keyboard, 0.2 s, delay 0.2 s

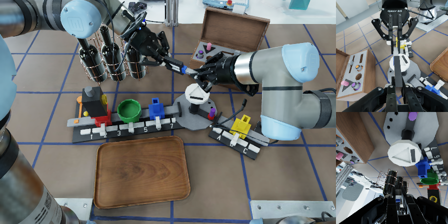R 85 488 456, -57 64 51, -47 26 -84, 15. L 2 490 504, 71 67 -20, -48 26 -84, 13. Camera 702, -1 84 54, 100 1 0

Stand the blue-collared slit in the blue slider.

R> d3 r3 s3 z20 L> x13
